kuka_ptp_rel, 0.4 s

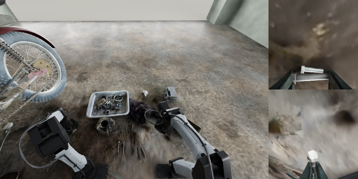R joints 14 77 58 -70 -4 48, 206 -188 110, 1 8 -100, -55 -83 -7, 6. L joints 38 105 65 -49 0 -24, 247 446 13, 0 0 -100, 89 -46 0, 42. Camera -46 -13 825, 66 0 -75, 0 -100 0

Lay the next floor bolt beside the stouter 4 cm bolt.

R: PTP_REL {A1 14.49, A2 3.63, A3 0.75, A4 1.03, A5 -0.89, A6 2.66}
R: GRIP(0.0)
L: PTP_REL {A1 -0.10, A2 -0.14, A3 -0.22, A4 0.22, A5 -0.12, A6 -0.15}
L: GRIP(0.0)
